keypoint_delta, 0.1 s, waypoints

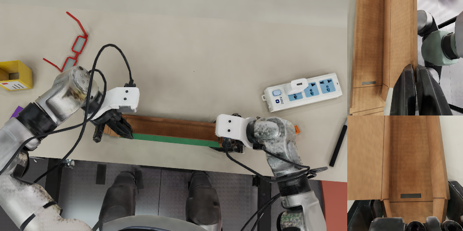R 100 840 115, -68 73 6, 11 2 99, 51. L -95 759 106, 54 71 -46, -10 -49 -86, 2. Camera 852, 0 98 19, 100 0 0

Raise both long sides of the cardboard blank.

R501500501500502510501502493 L501511493497496493496494484
